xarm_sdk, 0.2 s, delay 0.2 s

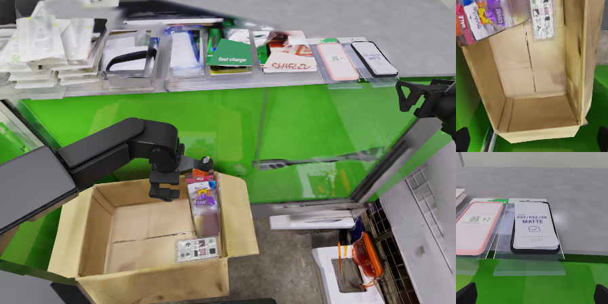R 538 -451 744, 97 5 -23, 5 -100 0, 90. L 406 163 550, -1 6 -100, -100 5 1, 99. Camera 92 50 1140, 56 -6 -83, -6 -100 3
right.set_servo_cartesian([538.3, -450.6, 744.1, -179.4, -76.9, 2.4])
right.set_gripper_position(761)
left.set_servo_cartesian([406.4, 162.7, 550.3, 179.3, 3.6, -93.0])
left.set_gripper_position(844)

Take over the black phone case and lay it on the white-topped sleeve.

right.set_servo_cartesian([529.5, -450.9, 751.8, -179.8, -77.8, 2.8])
right.set_gripper_position(777)
left.set_servo_cartesian([406.3, 162.7, 550.3, 179.2, 3.6, -93.1])
left.set_gripper_position(848)
